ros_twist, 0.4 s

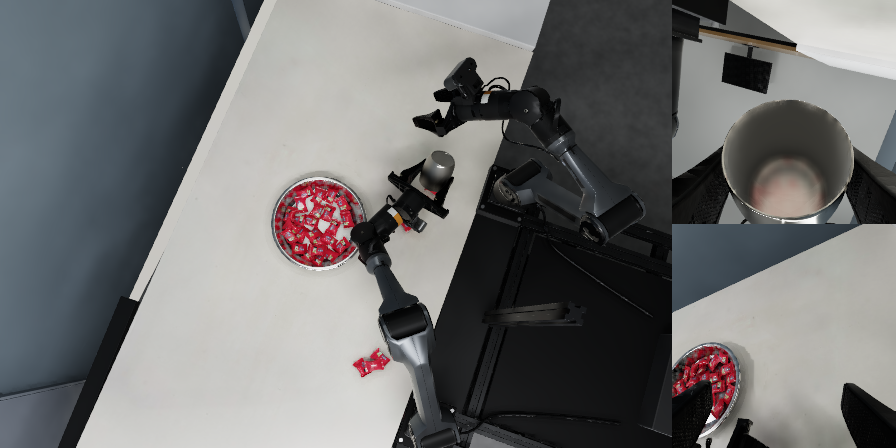R 253 -335 280, 75 7 -66, -25 -89 -38, 88. L 183 -257 115, -34 -94 -10, 93 -31 -22, 69. Camera 282 164 1463, 6 -16 -98, -93 -35 0

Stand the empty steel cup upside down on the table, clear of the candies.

right_twist: {linear: {x: 0.001, y: 0.004, z: -0.005}, angular: {x: 0.02, y: 0.02, z: 0.03}}
right_gripper: {position: 0.088}
left_twist: {linear: {x: 0.032, y: 0.000, z: 0.037}, angular: {x: -0.04, y: -0.18, z: -0.02}}
left_gripper: {position: 0.059}
